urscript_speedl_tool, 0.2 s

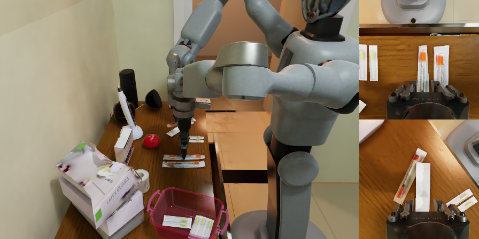R 3 621 1023, 0 100 0, 77 0 -64, 43. L 17 646 821, 1 100 0, -4 1 -100, 31. Camera 665, 0 51 86, 100 0 0

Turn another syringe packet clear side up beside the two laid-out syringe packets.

speedl(in_tool([0.002, -0.003, 0.089, -0.01, 0.00, 0.01]), a=5) # right
rq_move(146) # right
speedl(in_tool([0.025, -0.005, -0.174, 0.43, -0.08, 0.17]), a=5) # left
rq_move(156) # left
